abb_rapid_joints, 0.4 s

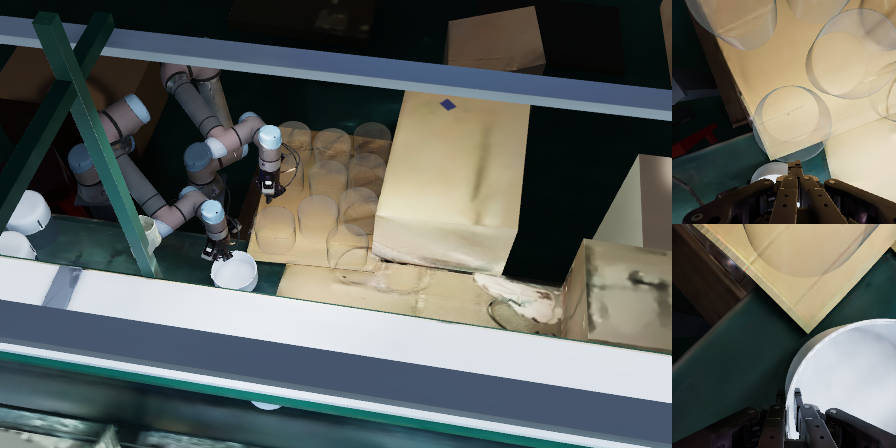R joints 135 -55 85 -120 -90 101, 385 350 61, 0 0 -100, 82 57 0, 10. L joints 125 -104 110 -100 -98 65, 280 535 285, 15 -9 -99, 50 87 0, 0. Camera 1832 776 2299, -58 0 -81, 1 100 0
T_ROB_R: MoveAbsJ [135.3,-55.4,84.8,-119.8,-89.5,101.0], vmax, fine, tool0;
T_ROB_R: g_MoveTo 10.3;
T_ROB_L: MoveAbsJ [124.7,-104.2,110.1,-100.0,-98.5,64.8], vmax, fine, tool0;
T_ROB_L: g_MoveTo 0.0;

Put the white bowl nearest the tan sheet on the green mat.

T_ROB_R: MoveAbsJ [134.8,-60.9,88.5,-117.9,-89.5,100.5], vmax, fine, tool0;
T_ROB_R: g_MoveTo 0.0;
